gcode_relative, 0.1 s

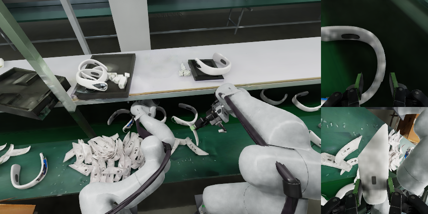R 382 -209 291, -15 74 -65, -34 58 74, 46. L 759 221 55, 34 64 -69, 87 -49 -2, 52. Camera -81 21 1073, 64 -4 -76, -10 -99 -3

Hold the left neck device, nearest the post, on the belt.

T1 G91 G1 X0.1 Y-0.6 Z0.2 A0.0 B0.0 C0.0 S6.3
T2 G91 G1 X2.3 Y-0.2 Z-0.2 A-0.2 B-0.1 C0.9 S52.0
